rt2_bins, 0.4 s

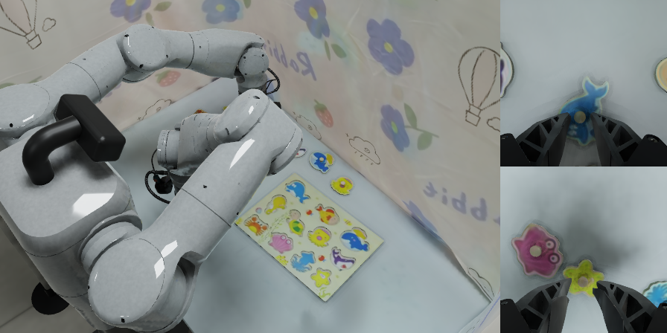R 251 78 40, 0 1 -100, 70 71 1, 28. L 538 198 21, -10 -18 -98, -88 48 0, 21. Camera -77 -540 1112, 39 48 -79, 77 -63 0

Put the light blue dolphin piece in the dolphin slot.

0 128 128 128 128 128 128 170 128 128 127 128 128 129 255
